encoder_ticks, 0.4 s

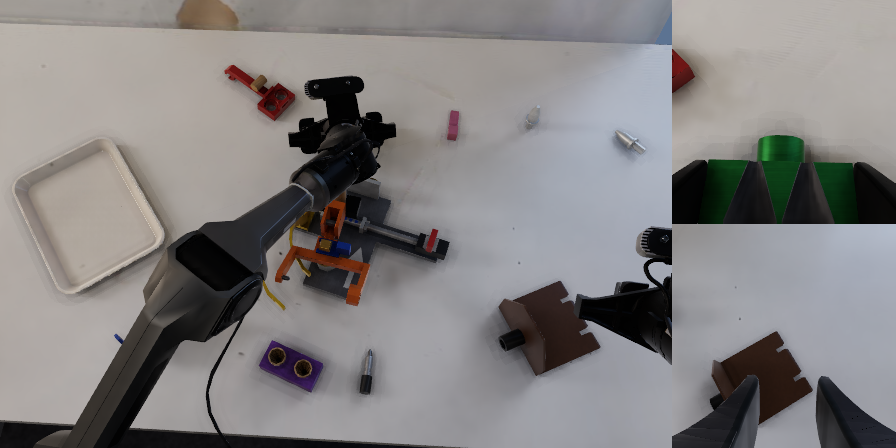R joints -10 50 -46 -1 56 1, 227 -314 243, 58 -7 -81, -10 -99 2, 30. L joints -38 150 -126 44 44 -71, 572 31 32, 68 12 -72, 17 -99 -1, 78. Camera -1 -14 873, 43 4 -90, 6 -100 -2
1939,2621,1522,2036,2681,2054,30,1621,3757,612,2548,2551,1242,78

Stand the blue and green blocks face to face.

1929,2607,1526,2041,2674,2050,30,1622,3735,607,2545,2555,1254,37
